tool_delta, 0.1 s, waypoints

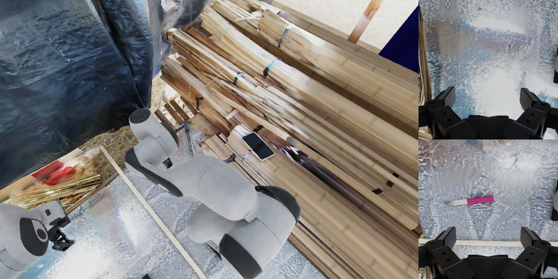R -217 848 391, 1 100 -1, 72 -2 -70, 85. L -540 841 89, 0 100 1, 67 0 -74, 85. Camera 1156, 0 86 51, 100 0 0

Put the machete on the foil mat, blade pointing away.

R508495505500500500470
